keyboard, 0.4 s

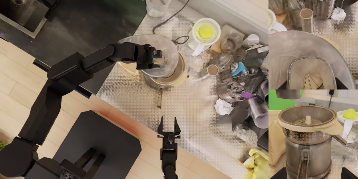R 165 1121 -46, 4 14 99, 100 0 -4, 59. L 101 997 209, 76 64 -7, -8 -1 -100, 43. Camera 1392, 0 100 9, 100 0 0

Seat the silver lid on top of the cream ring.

L> d23 f22 s8 e1 x43
